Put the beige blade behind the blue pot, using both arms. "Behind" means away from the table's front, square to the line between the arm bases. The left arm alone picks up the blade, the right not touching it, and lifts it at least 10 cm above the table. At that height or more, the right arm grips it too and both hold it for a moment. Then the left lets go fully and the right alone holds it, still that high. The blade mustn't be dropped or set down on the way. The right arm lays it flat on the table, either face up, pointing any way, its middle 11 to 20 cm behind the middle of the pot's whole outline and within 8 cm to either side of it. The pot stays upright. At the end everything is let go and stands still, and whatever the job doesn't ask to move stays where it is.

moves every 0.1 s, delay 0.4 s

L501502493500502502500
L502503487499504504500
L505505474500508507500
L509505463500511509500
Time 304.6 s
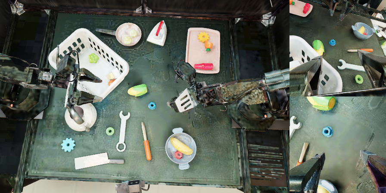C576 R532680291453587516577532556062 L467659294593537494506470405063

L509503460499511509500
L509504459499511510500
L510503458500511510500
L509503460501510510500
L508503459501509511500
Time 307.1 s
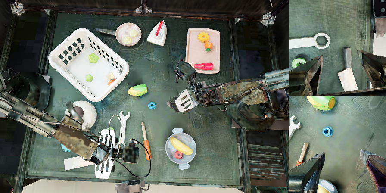C576 R532680291453587516577532556062 L475690241517598487495488401063

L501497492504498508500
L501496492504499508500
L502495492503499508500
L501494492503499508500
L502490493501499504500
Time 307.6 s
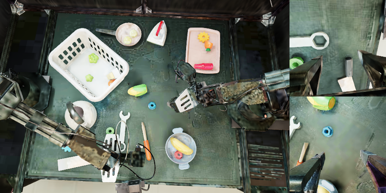C576 R532680291453587516577532556062 L475694239503600496498496400063

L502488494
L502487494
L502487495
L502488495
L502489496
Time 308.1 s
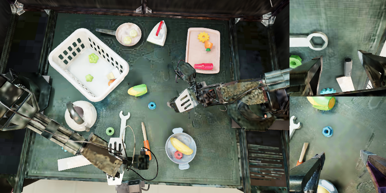C576 R532680291453587516577532556062 L474696239490599503500503400063

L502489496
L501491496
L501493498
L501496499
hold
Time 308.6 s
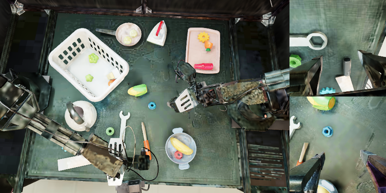C576 R532680291453587516577532556062 L475695238490599502500502400063

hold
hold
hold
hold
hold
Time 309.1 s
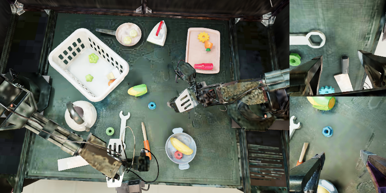C576 R532680291453587516577532556062 L475694237491600501500501400063

hold
L486500497
L475500495500499500500
L469501494
L477504496
L480504498
L481505500
L481505500
L483505499501500501500
L485505500
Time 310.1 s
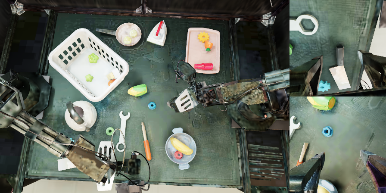C576 R532680291453587516577532556062 L467692235493600500501500400063

L487505501
L487505501
L487505501
L487505501
L491505501
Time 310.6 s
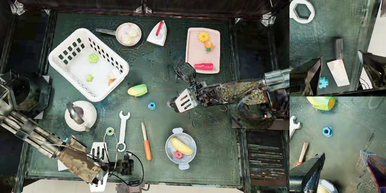C576 R532680291453587516577532556062 L462692234493600500502500400063

L493506502
L495506502
L496506503
L495506502
L496506503
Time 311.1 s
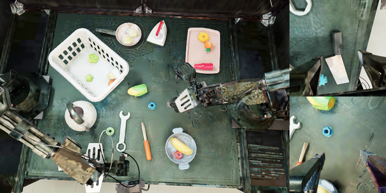C576 R532680291453587516577532556062 L459692233493600500502500400063

L496505502
L497504501
L498503501
L499502501
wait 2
L500508500501499500475
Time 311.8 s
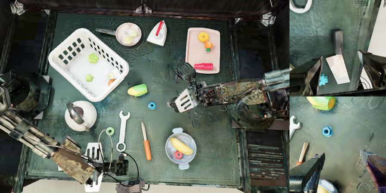C576 R532680291453587516577532556062 L458693234492600501502501400063

L499513501501499500475
L499516501501500500485
L500512501
L500511501
L500510501
L500512501
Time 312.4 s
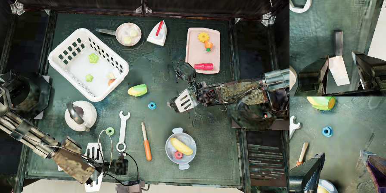C576 R532680291453587516577532556062 L458695234493600501502501400039

L499512501
L499512501
L499510501
L499506501
L500504501
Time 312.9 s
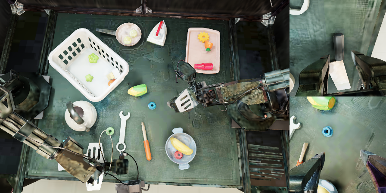C576 R532680291453587516577532556062 L458698234493600501502501400038

L499504501
L499504501
L500503501
L500503501
hold
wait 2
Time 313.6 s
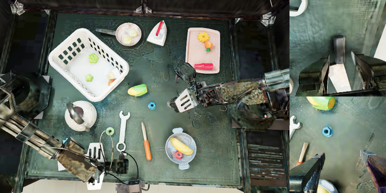C576 R532680291453587516577532556062 L458701234493600501502501400038

hold
L500500500500500501462
L500499500500500501462
L500500500499500500476
L502499499499500500484
L501499499499500500484
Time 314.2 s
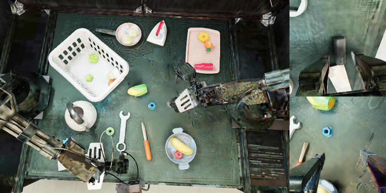C576 R532680291453587516577532556062 L458701234492600502502502400024

L501499499500500500484
R497496500500501499500 L501488500
R494493499500502498500 L502476501
R489488498500503497500 L507464502
R486484497499503497500 L513454504
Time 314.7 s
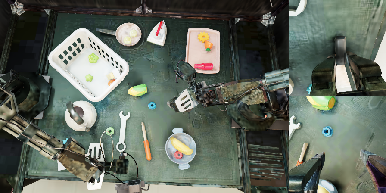C576 R532680291453587516577532556062 L457701234492600502502502400017

R485483497499503497500 L516450508498499497490
R489487499 L513462506498499497490
R489488499500502498500 L516464509
R488486498499502497500 L518463510
R486484498499503497500 L522456513
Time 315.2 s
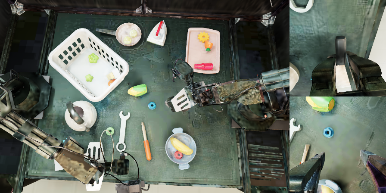C576 R530677291458589517581528552062 L458692235490599503501503400017

R489487498 L517465510
R487485498499502497500 L518466511499506498490
R484482498498503496500 L521463512499513498490
R481479498497504495500 L522465514499518498490
R481479499496505494500 L521473515499519498490
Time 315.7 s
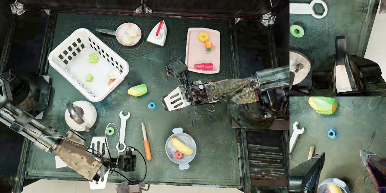C576 R526673291464592518584524548062 L465680239490599502502502400017

R480480499495504494500 L519480514500521499490
R480480500495504494500 L518485512500521499490
R479480500495504495500 L518488512500521499490
R480480499495504495500 L518489512500521499490
R480482500495503494500 L518491512500521500490
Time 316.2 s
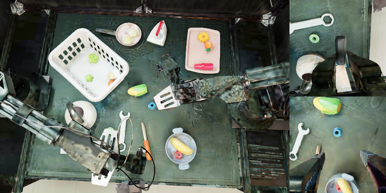C576 R521668289473595516589518543062 L472668244492600502478501402017

R480482500494503494500 L518491512500521499490
R479483500494502495500 L518493513500520499490
R478483500494502495500 L517494512500521499490
R478484499494501495500 L518495513500521500490
R479485499493500495500 L518495513500521499490
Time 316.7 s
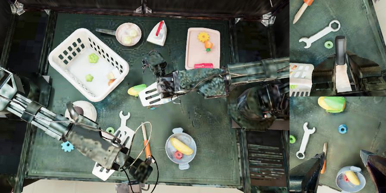C576 R513662288485598509592510537062 L480664249492600505445500416017

R478485500493500496500 L519496514500520499490
R478485500493500496500 L520495513500520499490
R478486500493499497500 L521496514500520499490
R480487500493498497500 L519496513500519499490
R485488500495499499500 L515496510499513499490
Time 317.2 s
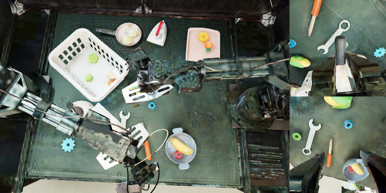C576 R505659287496600500594503535062 L487663254494600507420499440017

R488488501496499500500 L512496509499509499490
R490489501497499501500 L511496507499507499490
R491489502497499501500 L510496507500506500490
R492488501497499502500 L509496507500505500490
R493489502498499502500 L508496505499505499490
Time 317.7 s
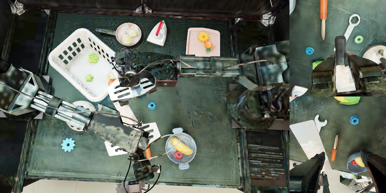C576 R498657286505600491593499536062 L494663259496600508406499465016

R493489502498499502500 L508496506499505499490
R493489502498499502500 L509495506499505499490
R495488502498499502500 L507495505500503499490
R496488503499500503500 L504496503
R497488503499500503500 L502496501
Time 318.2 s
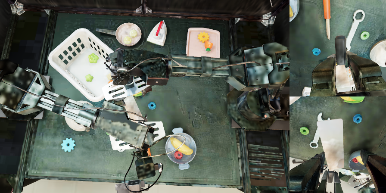C576 R495657285507599488593498538062 L498663261496600508403498475016

R498489503499500503500 L501495501
R499489503499500503500 L501495501
R499489504500500503500 L501496500
R499490502500500503500 L501496501
R499491501 L501496501
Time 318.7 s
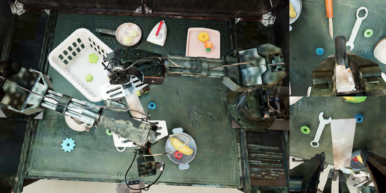C576 R493657285508599486592498538062 L500663262496600509402498478016

R500492500 L501497501
R500493500 L500498500
R500495500
R500498500
hold
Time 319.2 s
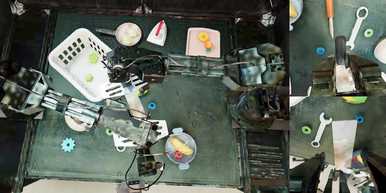C576 R493656286507599486592499538062 L500662262497600509402499478016

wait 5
R502508501
R504514501
R505518502
R504514502
R503513500
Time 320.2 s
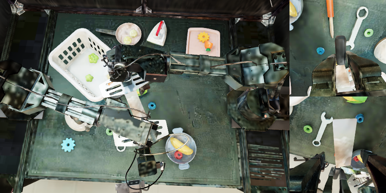C576 R493654286505599486592501538062 L500662262497600508402499478016

R503513500
R503513499
R503512499
R504512499
R503512499
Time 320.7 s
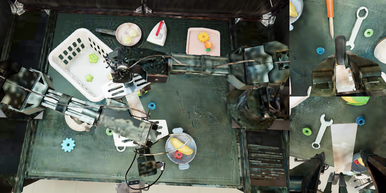C576 R493659286504599486592502538062 L500662262497600508402499478016

R503510499
R503508499
R503506499
R503504499
R503504499
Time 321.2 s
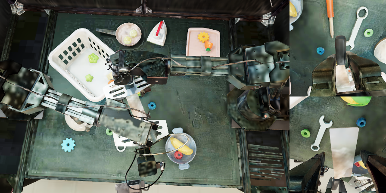C576 R494662286504599486592502538062 L500662262497600508402499478016

R503504499
R502503500
R501503500
R501502500
hold
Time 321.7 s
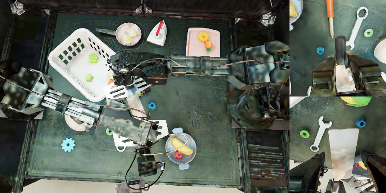C576 R494663286504599486592501538062 L500662262497600508402499478016

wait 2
R500500499500501500460
R500500499500501500460
R500501500500501500460
R500500500500501500461
R500500500500500500461
R500500500500500500461
